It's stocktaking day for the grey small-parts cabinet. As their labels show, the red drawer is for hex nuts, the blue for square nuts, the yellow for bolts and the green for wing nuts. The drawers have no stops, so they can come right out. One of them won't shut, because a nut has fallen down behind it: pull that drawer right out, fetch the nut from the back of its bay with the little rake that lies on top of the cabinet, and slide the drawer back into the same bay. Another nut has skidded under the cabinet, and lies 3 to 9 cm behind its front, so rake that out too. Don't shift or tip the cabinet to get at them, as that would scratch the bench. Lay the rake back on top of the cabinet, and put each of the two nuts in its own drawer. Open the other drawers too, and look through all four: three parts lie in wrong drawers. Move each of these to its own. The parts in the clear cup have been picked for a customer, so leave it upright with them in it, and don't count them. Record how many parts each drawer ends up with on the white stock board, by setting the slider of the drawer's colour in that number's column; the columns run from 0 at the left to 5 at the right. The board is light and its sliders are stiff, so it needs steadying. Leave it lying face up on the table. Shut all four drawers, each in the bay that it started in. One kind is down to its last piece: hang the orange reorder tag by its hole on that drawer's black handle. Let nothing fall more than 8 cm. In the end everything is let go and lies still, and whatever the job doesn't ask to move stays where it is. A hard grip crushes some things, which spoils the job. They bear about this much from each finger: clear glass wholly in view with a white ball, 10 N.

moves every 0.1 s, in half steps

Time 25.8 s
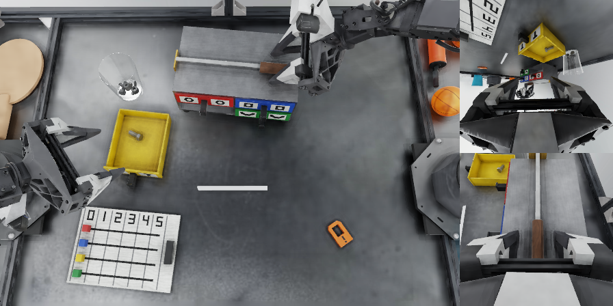C573 R518641334431572508489501401050 L447639293562566543442501581079

hold
hold
hold
hold
R499506503
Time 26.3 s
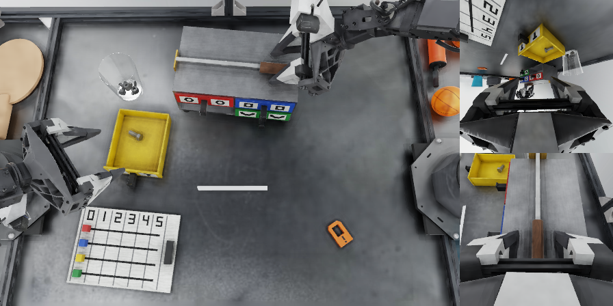C573 R518641334431572508489501401050 L447639293561566544442501581079

R500510504
R502508504500500500460
R502506504500502500460
R502504504500502500464
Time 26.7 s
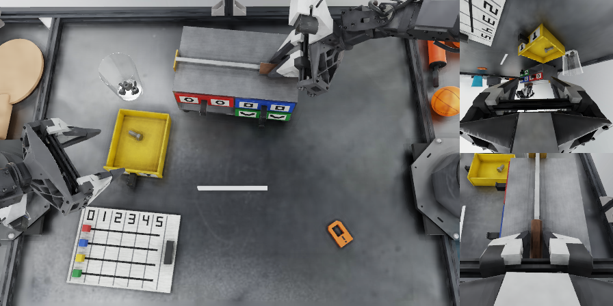C573 R518641334431572508489500401017 L447639293561566544442500581079

R503504503502500499482
R503504503502500499484
R503504503500500500484
R503502503500500500484
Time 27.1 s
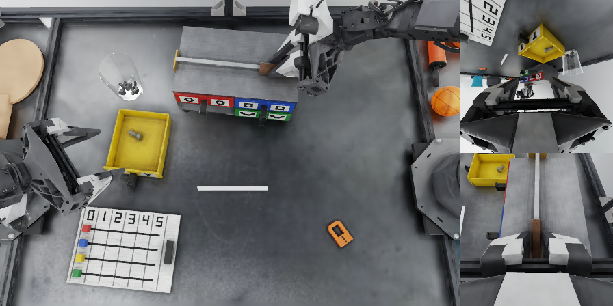C573 R518641334431572508489501401017 L447639293561566544442500581079

R498472496501502502490
R494440492500504506490
R481436475502514506490
R469442461504522505490
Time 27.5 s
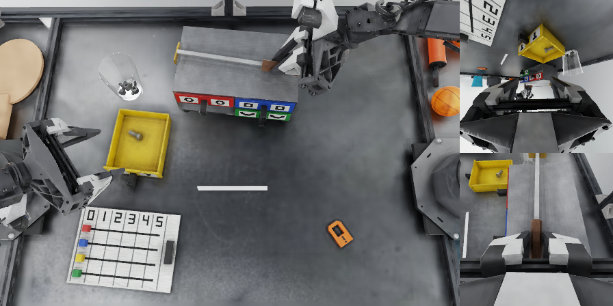C573 R519637333432572510483498402017 L447639293561566544442500581079

R463456457506522504490
R465462458508518503490
R472468468508516503490
R471468471510514502490
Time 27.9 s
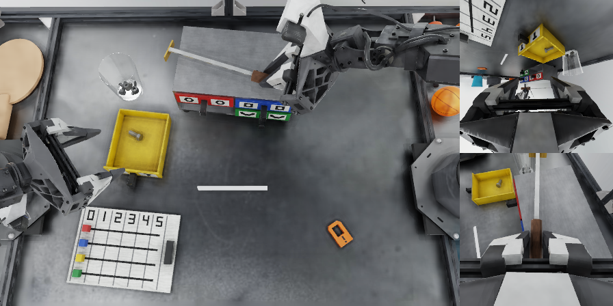C573 R513634325435573521466497406017 L447639293561566544442500581079

R471468471510514502490
R468464470510514502490
R464462465510516502490
R463462463509518501490
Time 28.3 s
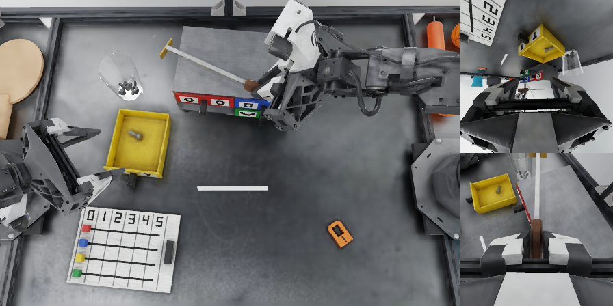C573 R510632318439573530453497412017 L447639293561566544442500581079

R458466450508522499490
R453466444508528499490
R452468436508532499490
R452472431506534500490
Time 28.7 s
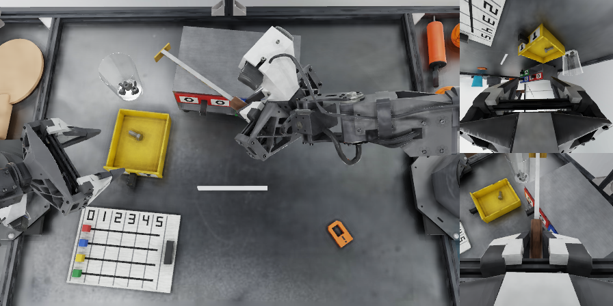C573 R503629308448575542436499423017 L447639293561566544442500581079

R466476454507524501490
R467480453507522501490
R465482447506528504490
R465482441506526504490
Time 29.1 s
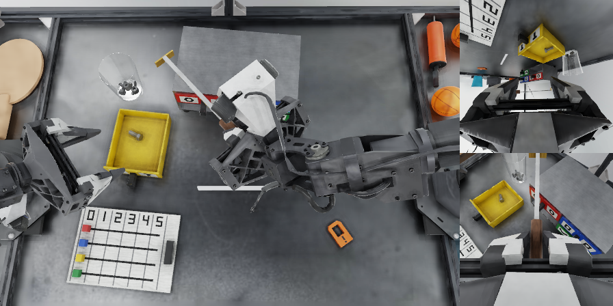C573 R499630298457575551424501435017 L447639293561566544442500581079

R464488430504524505490
R466492430504528505490
R469492435506528504490
R470494432506528504490
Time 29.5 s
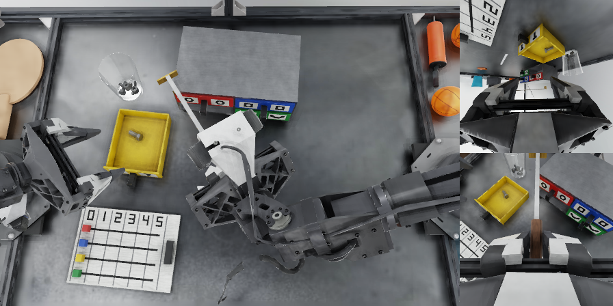C573 R494632286467574559414502449017 L447639293561566544442500581079

R468496429505528507490
R470496432505528507490
R471496430504528505490
R472498427504530505490
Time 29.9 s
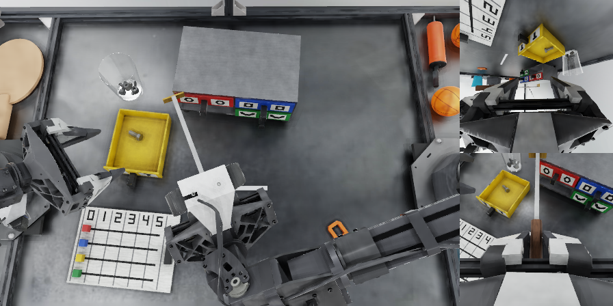C573 R490635275477573564407502463017 L447639293561566544442500581079

R476498436502528506490
R476510443503526507490
R479524450503528507490
R483522464503522507490
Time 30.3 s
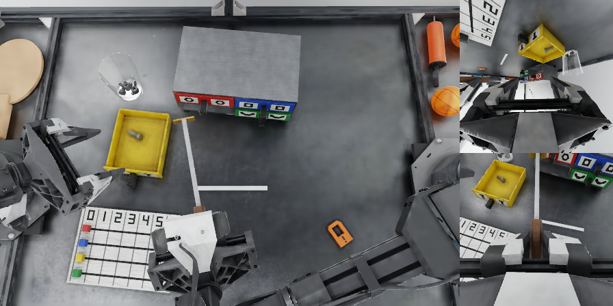C573 R487643263489572568402503482017 L447639293561566544442500581079

R489530479502516506490
R490540491503512507490
R492544497503510507490
R491536510501510508490
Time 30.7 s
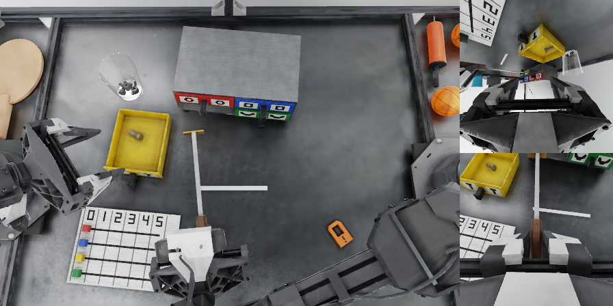C573 R487655261494571570401503489017 L447639293561566544442500581079

R489526520500508506490
R490518528502508506490
R491506530502508506490
R490496534502508506490
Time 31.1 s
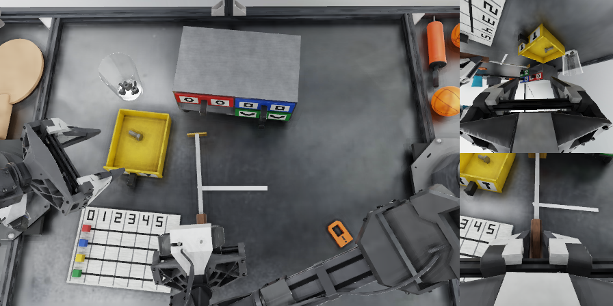C573 R486661263496572570400502492017 L447639293561566544442500581079

R492488532502506506490
R492484534502506506490
R493482531502506506490
R491482530502504506490
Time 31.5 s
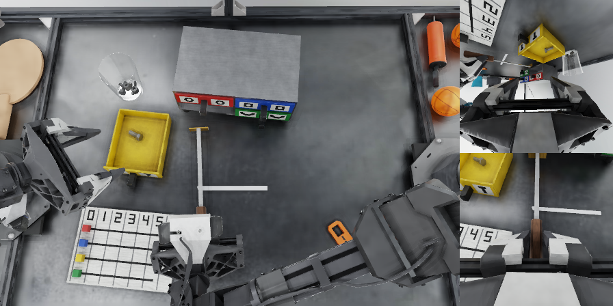C573 R486663266498572569400502494017 L447639293561566544442500581079

R492480527502504506490
R492480527502504506490
R493478525502504506490
R493476520502504506490
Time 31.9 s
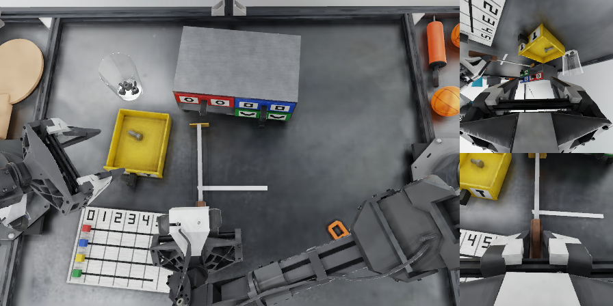C573 R485664269498572569400502495017 L447639293561566544442500581079

R494476516502504506490
R494476511502502506490
R494476511502502506490
R493474509502502506490
R494476511502502506490
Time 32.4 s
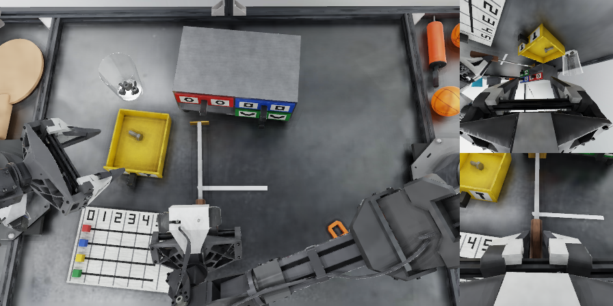C573 R485663270499572570400502496017 L447639293561566544442500581079

R495478509
R497480503
R497484499
R499492498
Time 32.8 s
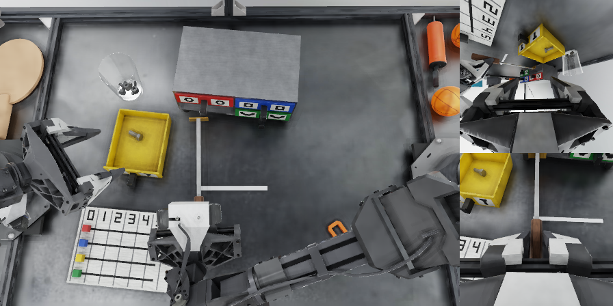C573 R484661271498571570400500497017 L447639293561566544442500581079

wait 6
R500500520502504499490
R498498542501506497490
R495498565502510499490
R494500578502512499490
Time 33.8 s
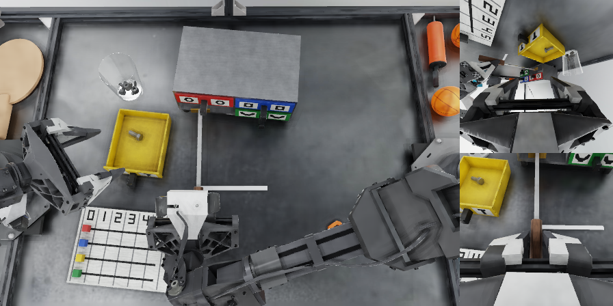C573 R484660278501571571400500501017 L447639293561566544442500581079

R494498580502510499490
R495498576502508499490
R495498576501506497490
R496500578503506497490
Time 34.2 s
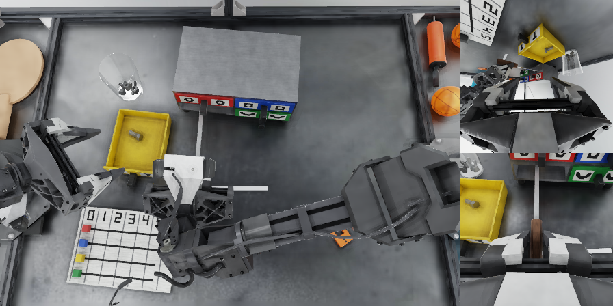C573 R483660291505570571400500506017 L447639293561566544442500581079

R497498577502506499490
R497500577502506499490
R498502574500506500490
R499500576
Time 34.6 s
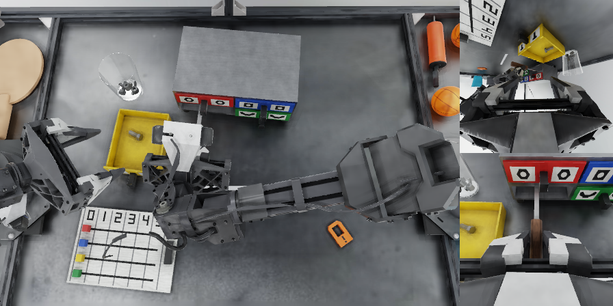C573 R483660304508569572401500510017 L447639293561566544442500581079

R500500567500504500490
R499502555
R498502531
R499502513
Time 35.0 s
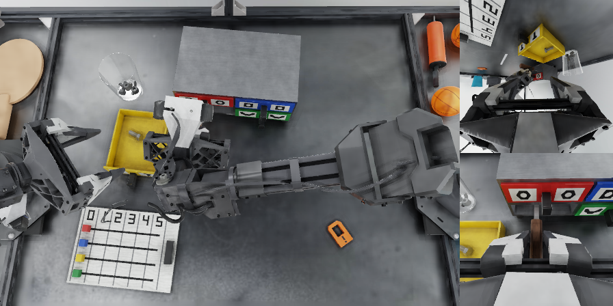C573 R483659312509569571401500513017 L447639293561566544442500581079

R498508505495500498490
R496514502491500499490
R496516502491500499490
R498512505
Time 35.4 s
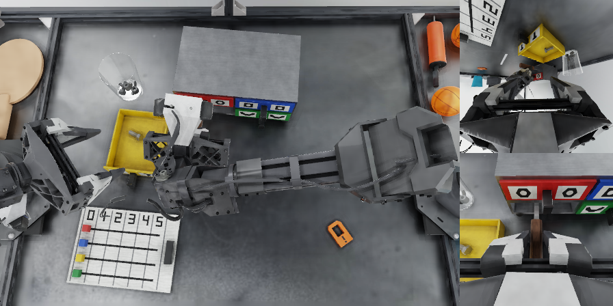C573 R483660312509572569401501513017 L447639293561566544442500581079

R496510491
R497508477
R496506454498496501490
R494508438498494501490
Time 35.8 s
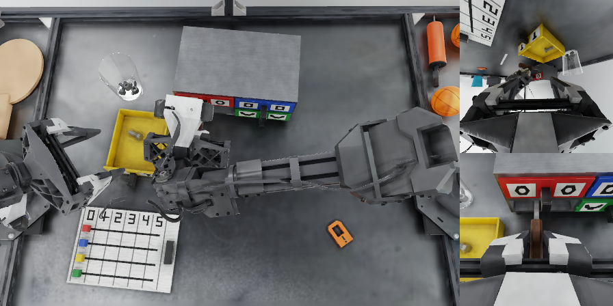C573 R483661310509572568401500513017 L447639293561566544442500581079

R493508421497490499490
R495506415499490498490
R497508419499490498490
R497508421500490500490
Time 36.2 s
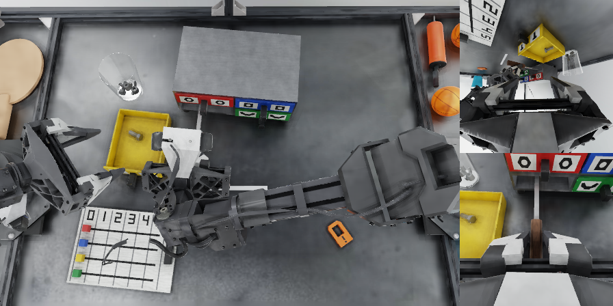C573 R482661297506572569400501507017 L447639293561566544442500581079

R498510423500490500490
R502510421499488498490
R502510428499490498490
R504510436499490498490
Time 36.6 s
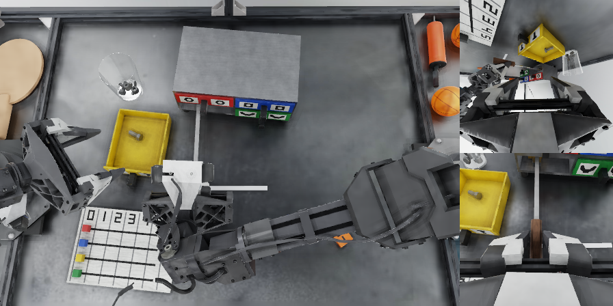C573 R482661285501572569400500502017 L447639293561566544442500581079

R504508446499492498490
R503510466
R502508473
R503510475497498499490
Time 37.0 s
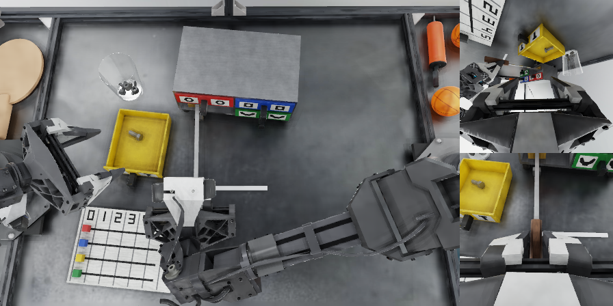C573 R483660279500572569400501499017 L447639293561566544442500581079

R502510473499496498490
R501510471
R501508471500496500490
R502510473
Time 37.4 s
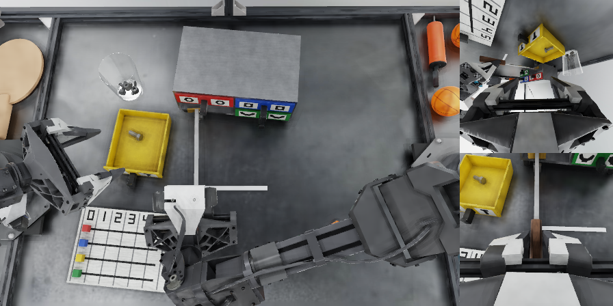C573 R483660276499573569400500498017 L447639293561566544442500581079

R503512475499496498490
R500512480
R503512486
R502512488
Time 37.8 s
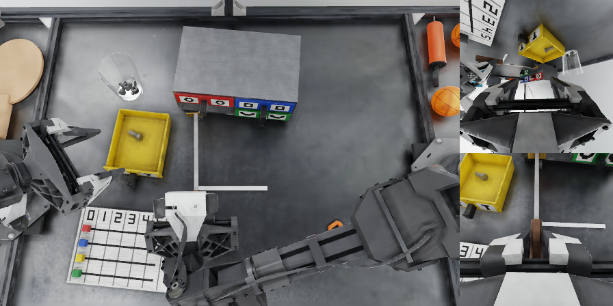C573 R483660274498573569400500497017 L447639293561566544442500581079

R501512493
R501512491
R501512493
R500510494
R500510494
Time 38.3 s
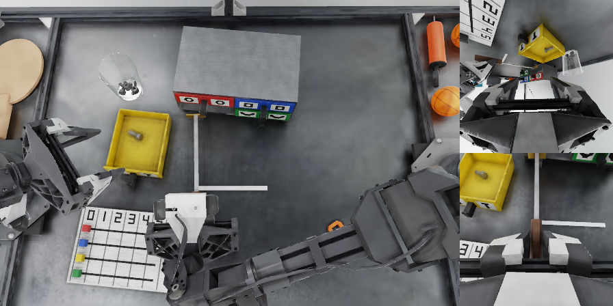C573 R483661273498573569400500496017 L447639293561566544442500581079

R500508496
R499504498
R501504502
hold
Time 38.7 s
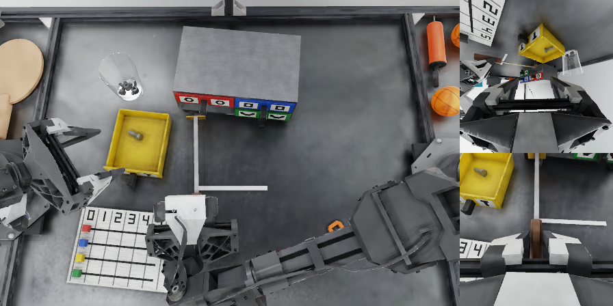C573 R483661273498573569400501496017 L447639293561566544442500581079

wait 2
R514504492496508500490
R525510483491516499490
R531514485490520498490
R528512490491522499490
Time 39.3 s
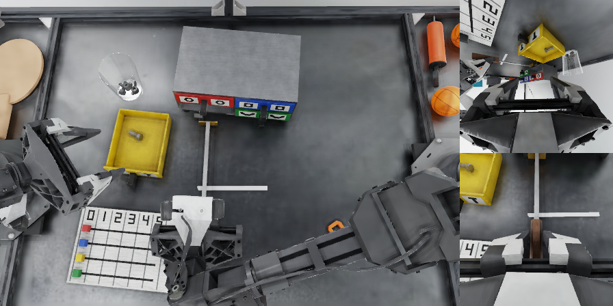C573 R486663271503575566400501503017 L447639293561566544442500581079

R518508497494516500490
R510504502497508499490
R498502522497504499490
R494502542498506501490
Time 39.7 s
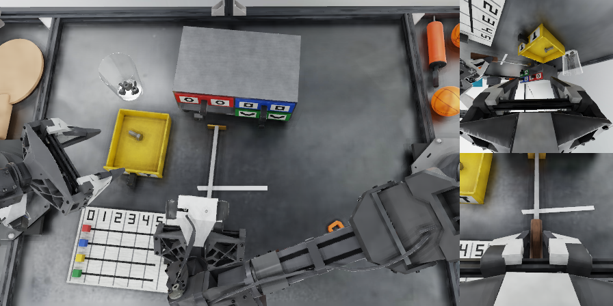C573 R488664270507577563400502509017 L447639293561566544442500581079

R489504563498508501490
R489502578498510501490
R494500559500506500490
R496500532
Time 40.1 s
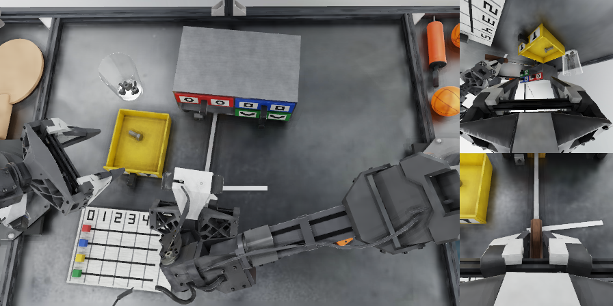C573 R487664279509578562401501513017 L447639293561566544442500581079

R489498515500492500490
R479498507500482500490
R483498505500486500490
R493500505
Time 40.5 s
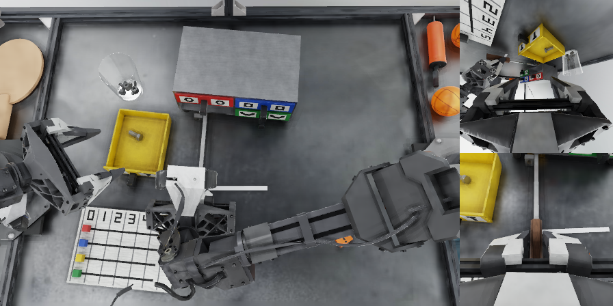C573 R484665281505578562400502505017 L447639293561566544442500581079

R503500475501496502490
R507498445501492502490
R507500449500492500490
R511498437500490500490
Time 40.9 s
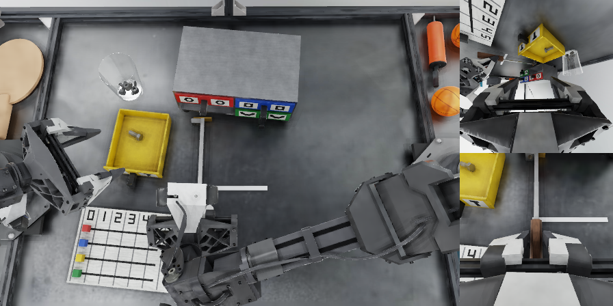C573 R484665274502578563400502501017 L447639293561566544442500581079

R514500436500492500490
R511500454
R514498444500492500490
R516498435500490500490
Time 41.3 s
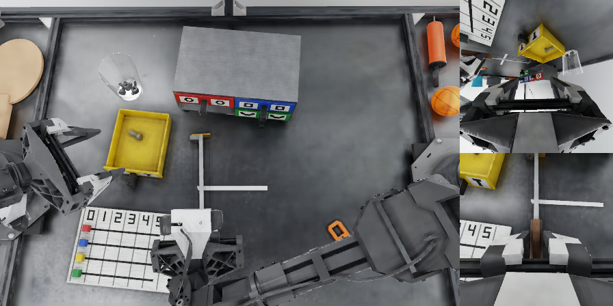C573 R486664264499578563400502496017 L447639293561566544442500581079

R512498452500492500490
R516500446500490500490
R518500438500490500490
R514500455500494500490
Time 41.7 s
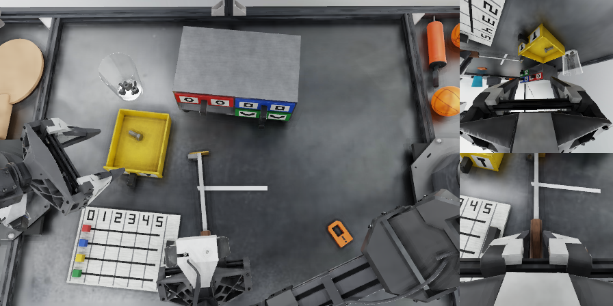C573 R488665254495578562401502489017 L447639293561566544442500581079

R518498445500490500490
R518500434501486502490
R513498453501490502490
R518500445501488502490
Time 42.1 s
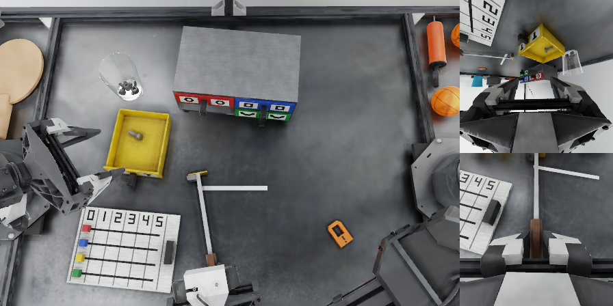C573 R491664243490578562402502482017 L447639293561566544442500581079

R520500440500486500490
R515498457500490500490
R508500477
R502502495
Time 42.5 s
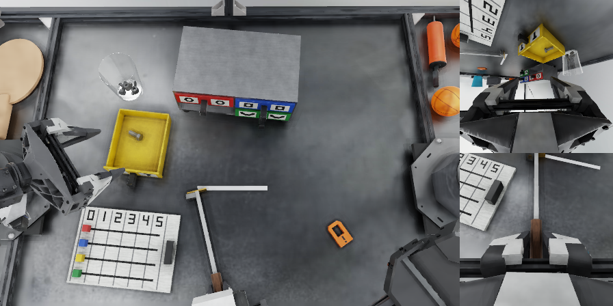C573 R493664236486578561403502476017 L447639293561566544442500581079

R509496533503510501490
R521492561507518501490
R522488564505518502490
R522482573504512505490
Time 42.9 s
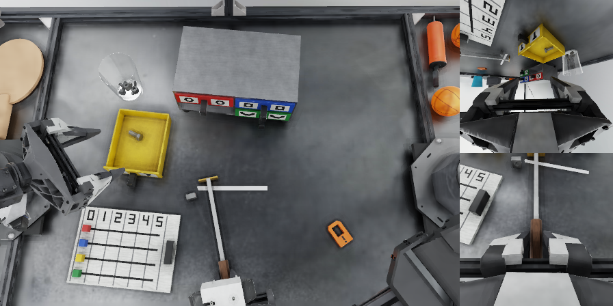C573 R497665243491576565402503482017 L447639293561566544442500581079

R529482579504508505490
R535482583506506504490
R525486561
R517492562503506503490
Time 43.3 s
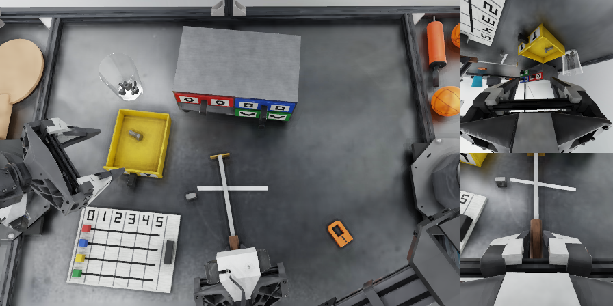C573 R502664254492574567401503485017 L447639293561566544442500581079

R515498567503508503490
R514500570503508501490
R510498554501506502490
R507500547501508502490
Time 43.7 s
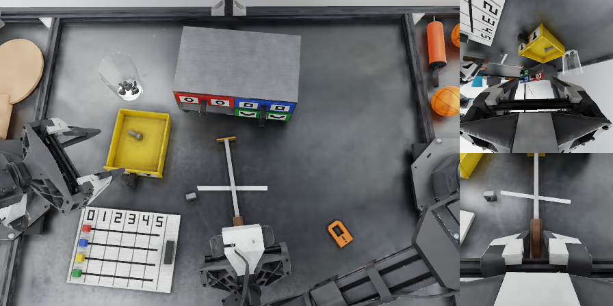C573 R504666262494573568401503488017 L447639293561566544442500581079

R503500538502506504490
R503502538503508501490
R502500536501506502490
R502500532501506502490
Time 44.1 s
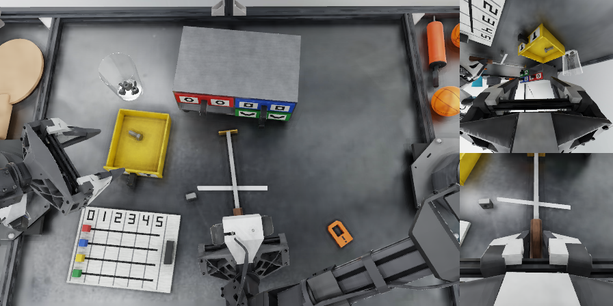C573 R504667266495573569401503490017 L447639293561566544442500581079

R503500529501506502490
R503500529501506502490
R505502528503506501490
R504500526
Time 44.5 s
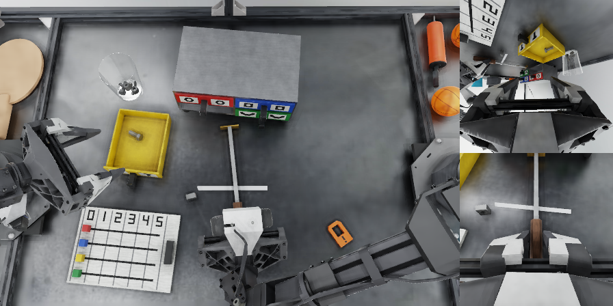C573 R503667269496572569400502492017 L447639293561566544442500581079

R504498520
R504500516
R505500513
R505498513
R505498513
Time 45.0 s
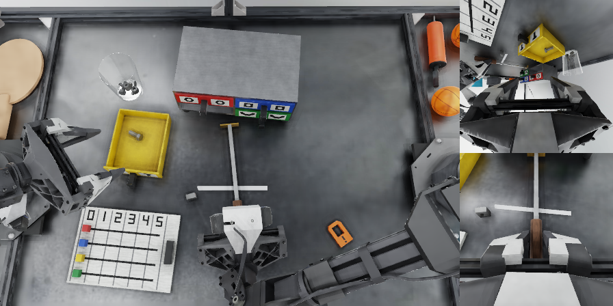C573 R503667270496572569400502492017 L447639293561566544442500581079

R505498513
R504498509
R500496506
R501496502
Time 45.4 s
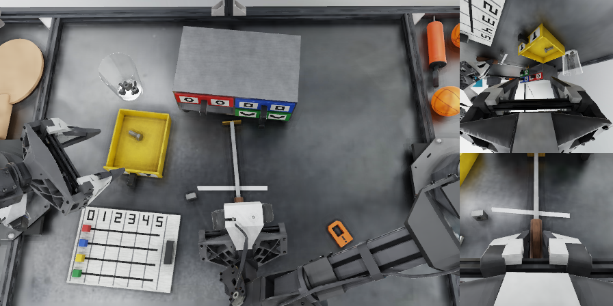C573 R504667272497572570400502493017 L447639293561566544442500581079

hold
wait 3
R500504500497500499490
R501506502495502498490
R500506511495504498490
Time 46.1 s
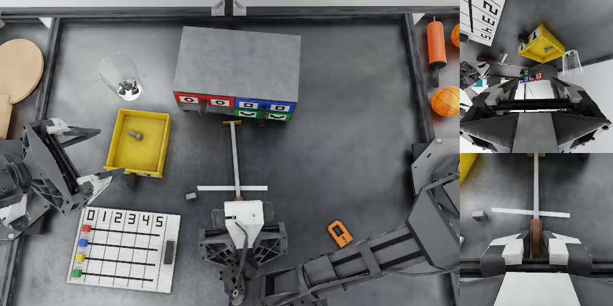C573 R504668272497573569400502494017 L447639293561566544442500581079

R498504522497506499490
R495502535497506499490
R492502544497508499490
R491500562499510498490
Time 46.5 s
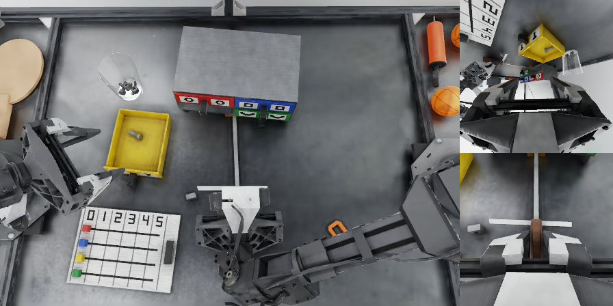C573 R503668278500573568400502499017 L447639293561566544442500581079

R492500575499510498490
R491500582500510500490
R493500583500510500490
R495500582500508500490
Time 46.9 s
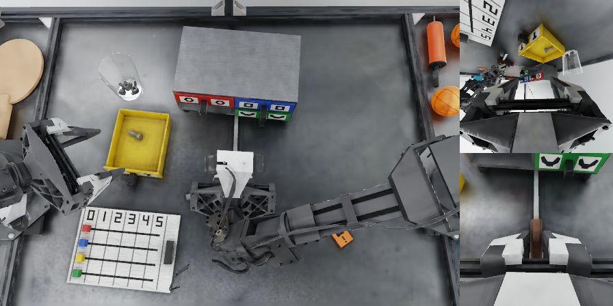C573 R502668293505573568400502506017 L447639293561566544442500581079

R494500580500508500490
R498502553
R498500522
R515500500499510498490
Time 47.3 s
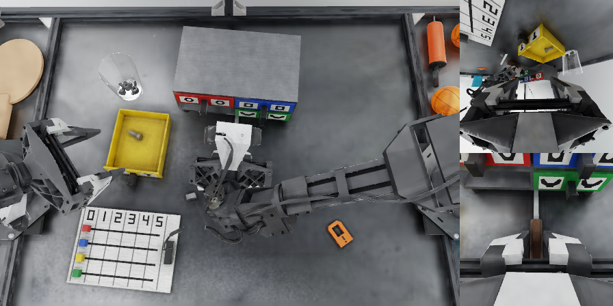C573 R502668302508573567401502511017 L447639293561566544442500581079

R530498490499522498490
R527500491499520498490
R512500493499510498490
R505500465500500500490
